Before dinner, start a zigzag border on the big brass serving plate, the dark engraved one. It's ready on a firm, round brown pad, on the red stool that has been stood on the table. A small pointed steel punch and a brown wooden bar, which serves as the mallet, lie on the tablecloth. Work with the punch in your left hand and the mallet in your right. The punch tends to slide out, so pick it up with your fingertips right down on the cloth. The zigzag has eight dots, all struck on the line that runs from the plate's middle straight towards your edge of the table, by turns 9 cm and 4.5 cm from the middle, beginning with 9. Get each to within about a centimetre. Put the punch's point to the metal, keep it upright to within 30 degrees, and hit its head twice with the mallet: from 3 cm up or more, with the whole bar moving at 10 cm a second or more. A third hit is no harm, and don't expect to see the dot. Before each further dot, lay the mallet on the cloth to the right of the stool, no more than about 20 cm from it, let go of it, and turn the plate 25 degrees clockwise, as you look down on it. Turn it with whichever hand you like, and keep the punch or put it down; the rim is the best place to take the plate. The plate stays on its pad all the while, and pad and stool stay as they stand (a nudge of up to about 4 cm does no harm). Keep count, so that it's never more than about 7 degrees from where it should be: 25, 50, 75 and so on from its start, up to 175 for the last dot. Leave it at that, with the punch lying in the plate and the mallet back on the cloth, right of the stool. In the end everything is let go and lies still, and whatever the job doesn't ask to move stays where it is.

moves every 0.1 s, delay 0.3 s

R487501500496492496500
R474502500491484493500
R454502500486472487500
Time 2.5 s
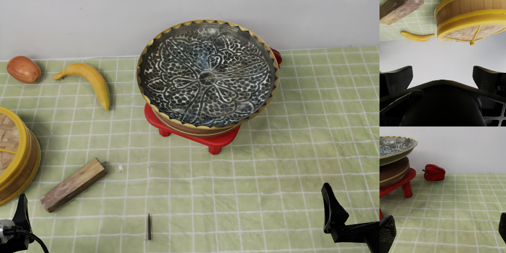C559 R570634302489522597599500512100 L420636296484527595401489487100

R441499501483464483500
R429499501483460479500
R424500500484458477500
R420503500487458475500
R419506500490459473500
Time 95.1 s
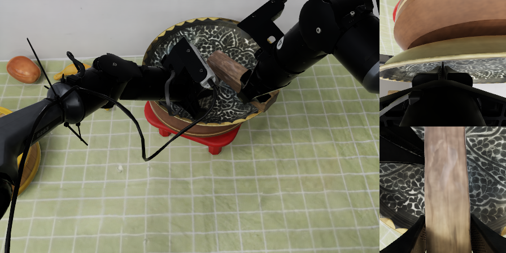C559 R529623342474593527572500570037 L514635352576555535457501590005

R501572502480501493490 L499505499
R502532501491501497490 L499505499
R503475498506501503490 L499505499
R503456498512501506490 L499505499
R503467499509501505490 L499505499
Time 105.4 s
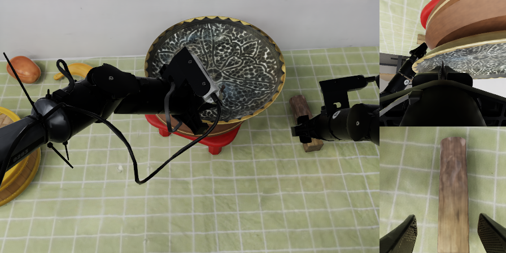C559 R569664347493587549599499517059 L514630341575557535458501591005

R504514504496502500500 L501505501
R508528508493504500500 L502509502
R507531508492504500495 L503511502
R504527505493503501495 L503511502
R501517503495502501492 L501511501
R500511502497501501495 L499512501
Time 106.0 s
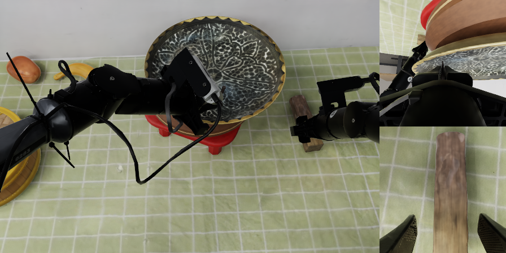C559 R570671349494590544599499515057 L515631341575557534458501591005

R500506500498501500460 L498511500
R500503499499501501460 L498510500
R500501499499501501463 L498508500
R500501499499501501464 L498507500
R499483498500501501464 L498507500
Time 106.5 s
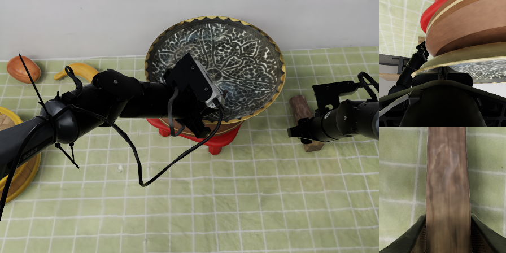C559 R571675350495591540599499514037 L516633341576556534459501591005

R497466496502501501490 L498507500
R494440493506503503490 L498507500
R490419492511504505490 L498507500
R484409489514502507490 L499506499
R480408486514501509490 L499506499
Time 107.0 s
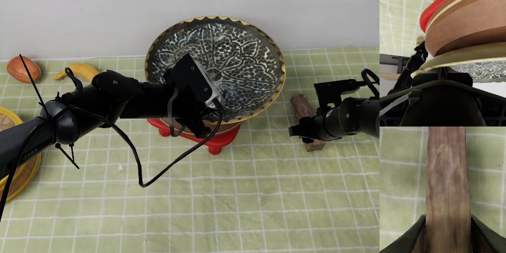C559 R571671349494591540599500514036 L516633342576556534458501591005

R468413482511494508490 L499505499
R458417479508488507490 L499505498
R443428474502476500490 L499505498
R434437471499467494490 L499505499
R430451469496461489490 L499504499
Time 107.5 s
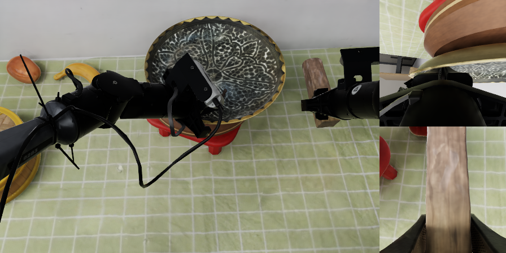C559 R563634345486582555599507515036 L516633342576555535458501591005

R431461468495460487490 L499504499
R446473473496468489490 L499504499
R460483479496476492490 L499504499
R478491487498486496490 L499504499
R490495493499493498490 L499504499
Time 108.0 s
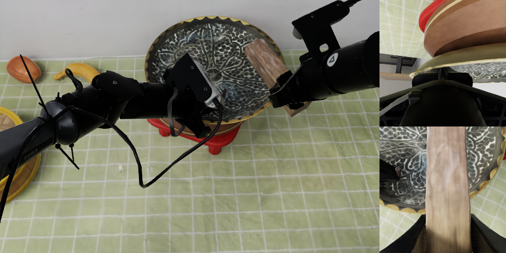C559 R538614335472586543583499556036 L516633342576555535458501591005

R496497496500497499490 L499504499
R497497497 L499504499
R498497497 L499503499
R498497497 L499503499
R499498498 L499504499
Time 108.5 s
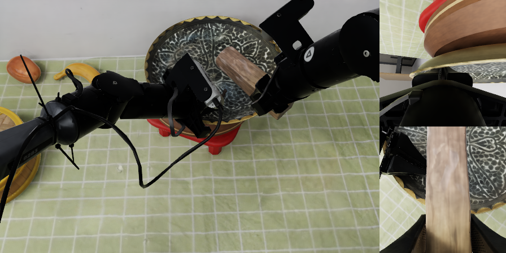C559 R531612332470588536574497568036 L516633342576555535457501591005

R499498498 L499504499
R500498499 L499504499
L499504499
L499503499
L499503499
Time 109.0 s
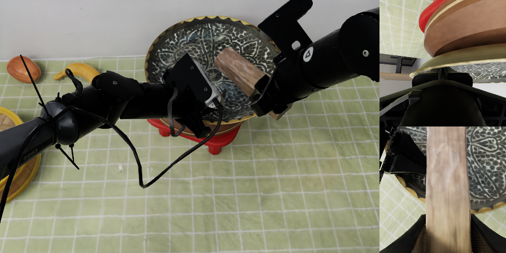C559 R531612331470588536573497568036 L516633342576555535457501591005

R500534500490500495490 L499504499
R499569501480500491490 L499503499
R500531500491500496490 L499504499
R501478496506500503490 L499504499
R501459496511500505490 L499503499
R501469497508500504490 L499503499
R500525499493500497490 L499503499
R500571500479500491490 L499504499
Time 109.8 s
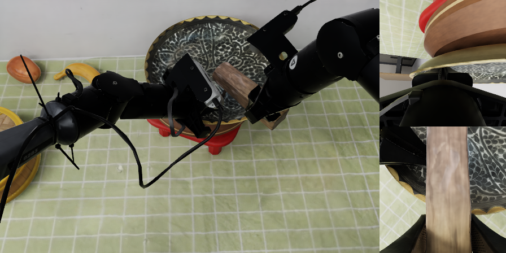C559 R531615331471590533573498569036 L516633342576555535457501591005

R500531499491500496490 L499503499
R502475497507500503490 L499503499
R502456496513501506490 L499503499
R501468497509501505490 L499503499
R500489499503501502490 L500503499
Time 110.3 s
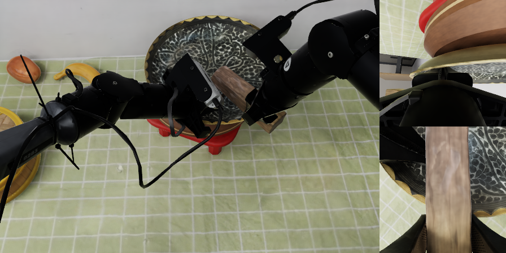C559 R531622332475593526572500569036 L516633342576555535457501591005

L499504499
L499503499
L499503499
L499503499
L500503499
R515506505502509501490 L499503499
R529511510504518502490 L499503499
R550520517504531507490 L499497499
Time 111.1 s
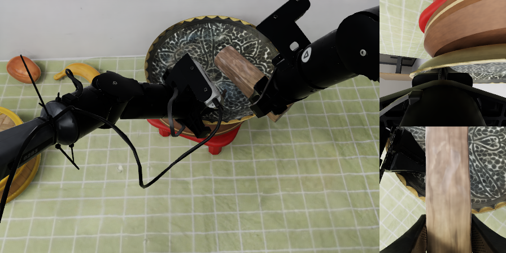C559 R531612331470589535573497569036 L516633342576555535457501591005

R565525523502540512490 L499490499
R569535525498540513490 L500488507
R566543524495536513490 L500488515
R552556521491525508490 L502488524
R541569519488516503490 L502488531
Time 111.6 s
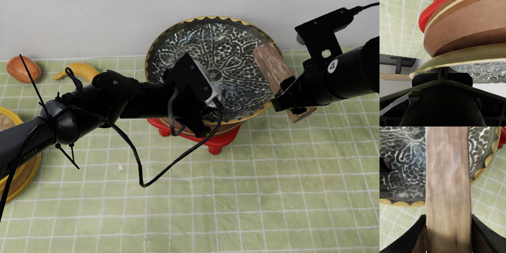C559 R550621337480587546593503535036 L515633342575557535457501591005

R528576516487506498490 L501488529500499497496
R520577514488500494490 L500487524501499497496
R513571512490497493490 L501486515501499497496
R511566510492496493490 L501486509501499497496
R509557507495496493490 L500486506
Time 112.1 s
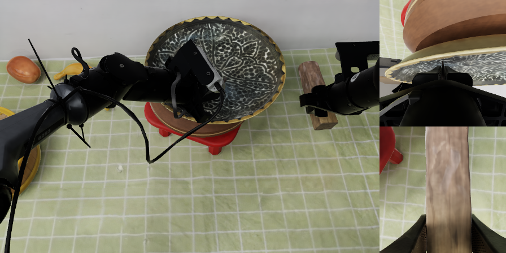C559 R565646345487592536599509513036 L516635351574558533459501591005

R506551505497497494490 L500486505
R504543503498498495490 L500486505
R503537502498498497490 L500486505
R502529500 L500487504
R502522498 L500488503
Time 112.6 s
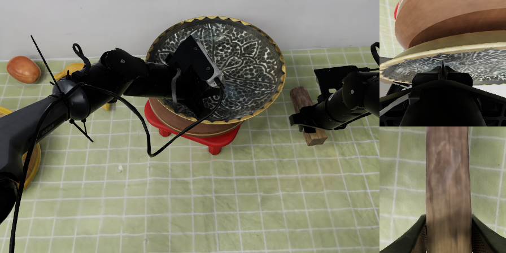C559 R569666348493595529599502516036 L516635352574558533458501591005

R501515497499500499518 L501491501
R501510496499500499518 L501493500
R499491492499504503516 L500495500
R498474487498508507500 L500496500
R491449483496517519500 L500496499
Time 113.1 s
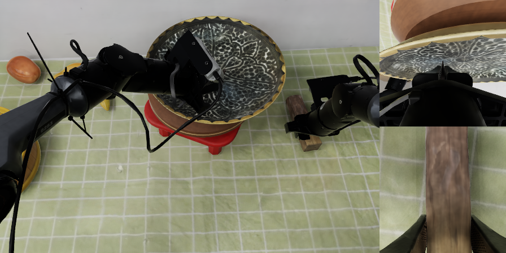C559 R569674350495596529599500516044 L516633353575557534458502591005

R484432482494525531500 L500496500
R477422484493527540493 L500497500
R472418486494525544493
R463426491493520544491
R456434495492516543495
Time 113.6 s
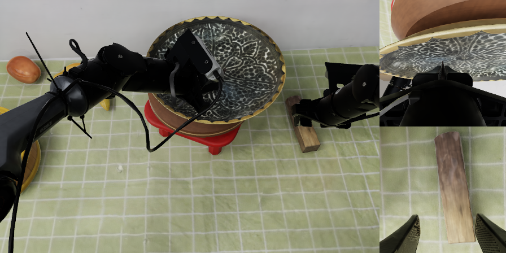C559 R565653347478593530597525494051 L516632353575557534458501591005

R458454498492510534495
R463470500493506526500
R478485500495503515500
R488494499497501508500
R494500497497500504500
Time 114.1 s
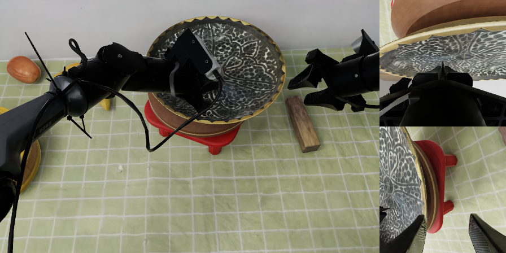C559 R552630346444576532571564471041 L516632353575556534458501591005

R495502497497499503500
R495502497497499503500
R495502497498499503500
R496503497498499502500
R498503498
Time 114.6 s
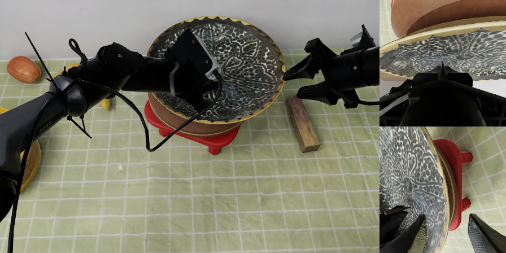C559 R549626347439572533565569468040 L516632353575556534458501591005

R499504498
R500503499
R500502499
hold
hold
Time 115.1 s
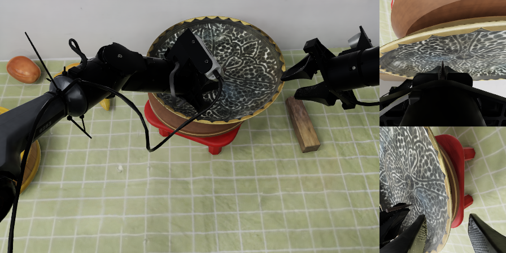C559 R548626347438572532564570467040 L516632353575556534458501591005

R491512504500500500495
R482522509500500500495
R480525511
R484521514
R492512511502502499464
R498505508502502499464
R501501505502501499478
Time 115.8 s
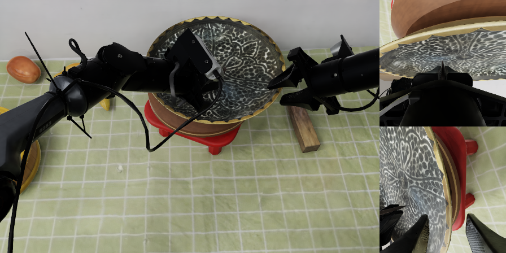C559 R542633347437572529564570467036 L516632353575556534458501591005

R502500504501501499493
R497500497502506499493
R493500490502512499493
R488500483502517499493
R484500478501519499493
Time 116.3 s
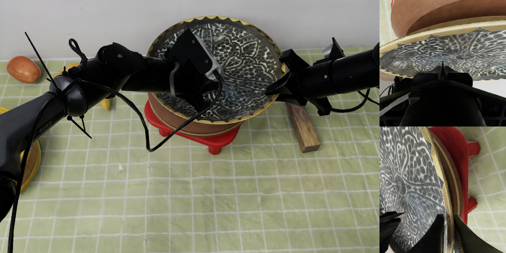C559 R540635349437572530563570466007 L516632353575556534458501591005

R481499477501519499493
R479499477501518498493
R482499480501514498494
R486499484501510499493
R492499490501504499493
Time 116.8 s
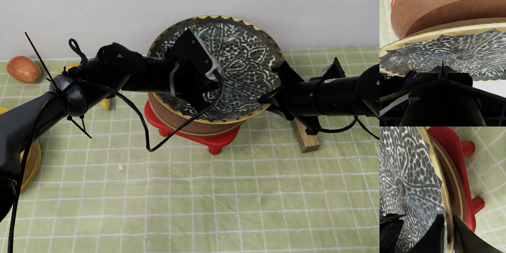C559 R536635343448571547552570451007 L516632353575556534458501591005

R495499493
R497500494500499498534
R497500494500498498534
R505489488501499499525
R514477483501500499506
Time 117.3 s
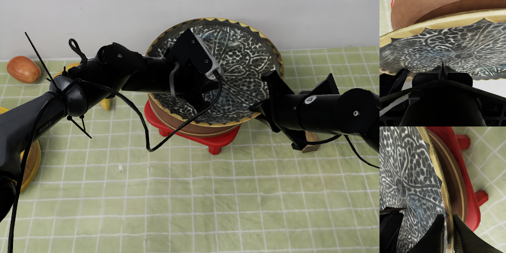C559 R532635339454572552546570445011 L516632353575556534458501591005

R531482481506494489500
R548492483511488478500
R558517496514480465511
R560536508513475457511
R556552522509471455514
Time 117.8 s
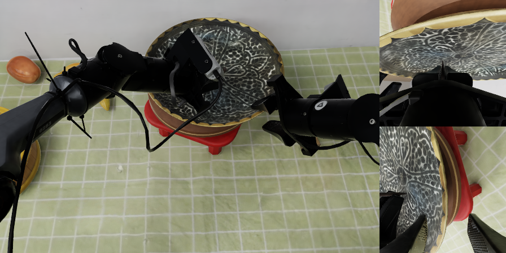C559 R536631333455573552553568450039 L516632353575556534458501591005

R554561533507470455508
R549560536505469458506
R545556534505469461500
R535542528504475471500
R528529524504481479500
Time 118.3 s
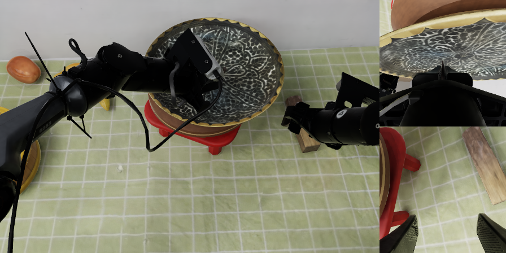C559 R557648338478584549594532486057 L516632353575556534458501591005

R517513517504489488500
R511503513504495494500
R506496511504499497500
R505495510504500498500
R505495509503501499500
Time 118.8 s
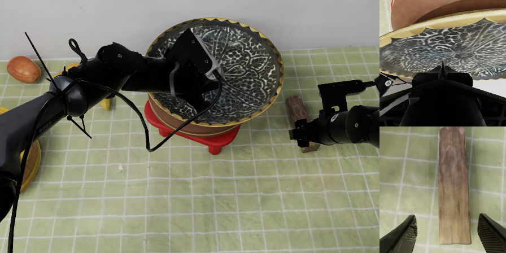C559 R567665344491588546599501516059 L516632353575556534458501591005

R504495509503501500500
R503496507
R502497505
R501499502
hold
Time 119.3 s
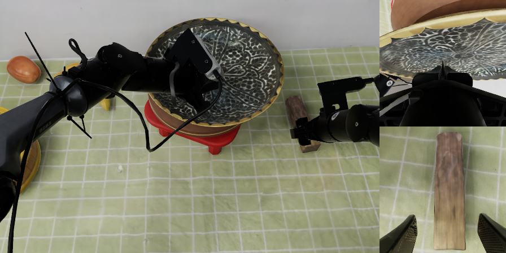C559 R568664346492588548598499518059 L516632353575556534458501591005

hold
hold
hold
R500514504496501500500 L499505498
R500528507493503500500 L497509496
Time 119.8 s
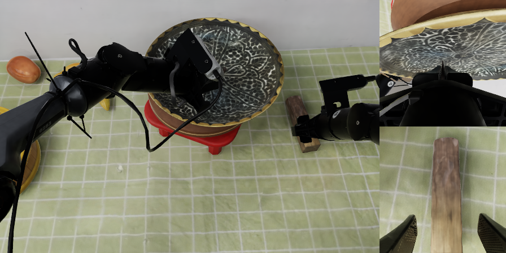C559 R569664347493587549598499517059 L516632353575556534458501591005

R500531507492503500495 L496511495
R499527505493501499495 L496511495
R498517503496499499492 L497509498
R498510502497499499495 L498509500
R498505501499499499460 L498509501
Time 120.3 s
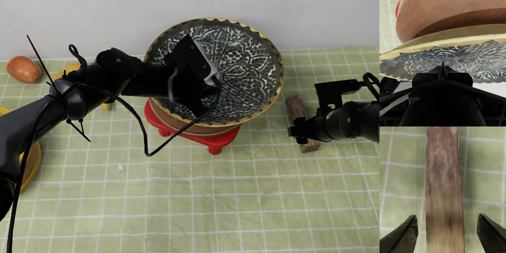C559 R569673349494591542599500513055 L515634351576556533459502591005

R498502501500499499460 L498510501
R498501500500498499463 L498509501
R498501499500498500463 L498509500
R497484499501498500463 L498509500
R496467499 L498509500
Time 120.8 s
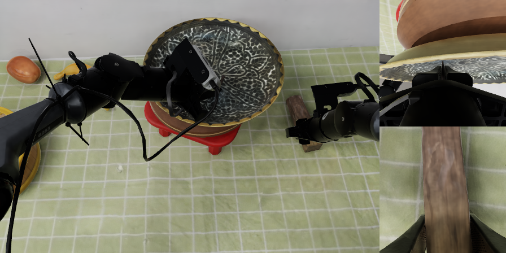C559 R570675350495591540599500513037 L516634351577555534459501591005

R494440498505500502490 L498509500
R493419499510501504490 L498509500
R489408498513501506490 L498508500
R484407496513501507490 L498508500
R473411492510495507490 L498508500
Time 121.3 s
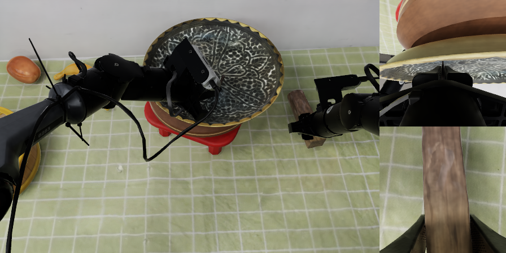C559 R569662349493590543599500515037 L515634351577555534458502591005

R463415490507489506490 L498507500
R446427486502478500490 L499507500
R434437483499468494490 L499506500
R429452480497463490490 L499506499
R431464479496461488490 L499506499
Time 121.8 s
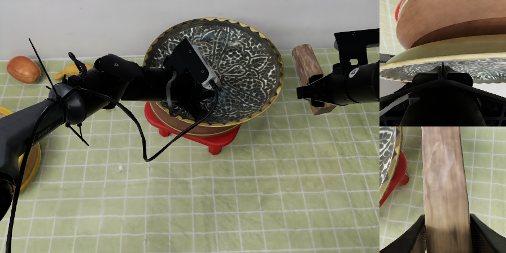C559 R558628349482583553597506524037 L515635351576555534458502591005

R446478482496469489490 L499506499
R461486486496477492490 L499506500
R480492491498488495490 L499506499
R492495495499495497490 L499506499
R498496496 L499506499
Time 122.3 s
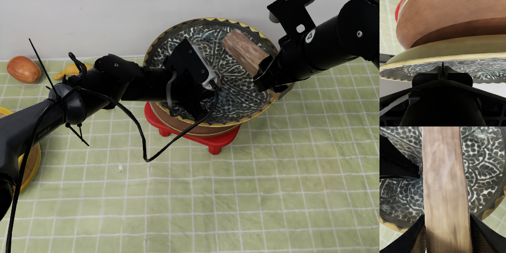C559 R531614342470588538576498565037 L515635351576555534458501591005

R500496498 L499506499
R501496498 L499506499
R500496498 L499506500
R500497498 L499506499
R500497498 L499506499
